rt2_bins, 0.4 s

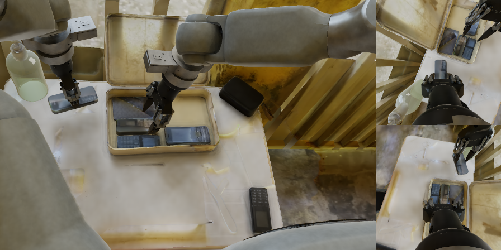R 496 91 70, -3 27 -96, 99 12 1, 67. L 568 273 69, 4 -11 -99, -95 -32 0, 51. Camera 5 206 861, 50 -23 -83, -13 -97 19

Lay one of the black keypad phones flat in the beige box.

0 99 94 128 124 128 171 77 130 87 129 128 127 116 159
